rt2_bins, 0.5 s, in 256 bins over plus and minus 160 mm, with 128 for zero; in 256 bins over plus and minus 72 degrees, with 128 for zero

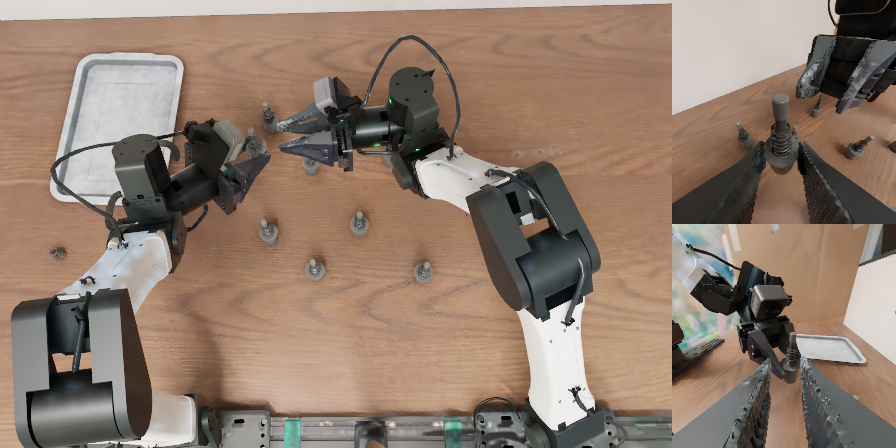R 402 113 185, -11 99 0, 99 11 -1, 32. L 401 166 144, 64 -70 -33, -73 -68 2, 26. Camera 24 24 895, 33 3 -94, -1 -100 -3

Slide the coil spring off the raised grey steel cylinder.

0 128 128 128 127 129 128 173 128 128 128 128 128 128 214
